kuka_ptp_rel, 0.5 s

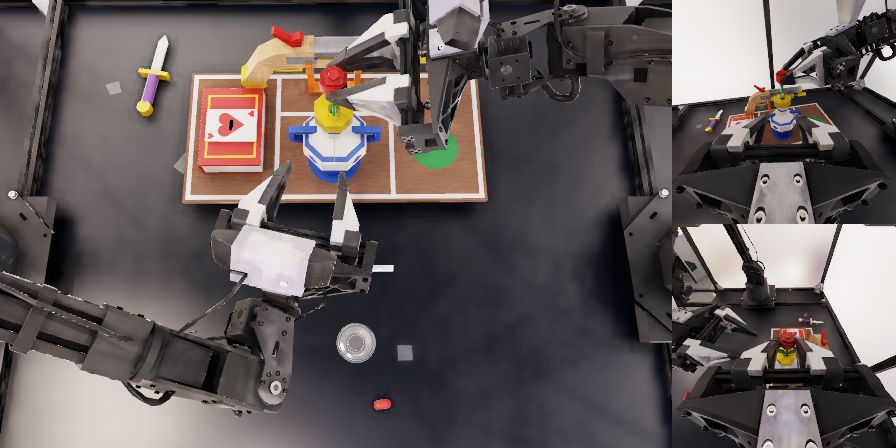R joints -28 -2 35 -68 -26 54, 149 -1 224, 3 93 -35, 100 -2 2, 26. L joints -20 25 12 -104 -89 52, 62 24 185, 95 -21 -21, -22 -98 0, 50. Camera -131 -2 693, 27 1 -96, 0 -100 -1

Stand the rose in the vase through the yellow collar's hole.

R: PTP_REL {A1 -0.06, A2 0.09, A3 -0.01, A4 0.07, A5 -0.08, A6 -0.11}
R: GRIP(13.9)
L: GRIP(50.5)
